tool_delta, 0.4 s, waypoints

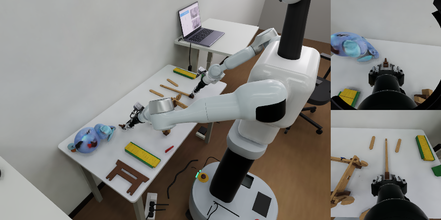R 197 939 1208, -41 87 26, 54 0 84, 40. L -259 943 891, -65 70 30, 41 0 91, 42. Camera 962, 0 67 74, 100 0 0

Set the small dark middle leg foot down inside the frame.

R496500507500500500496 L500498505500499499496
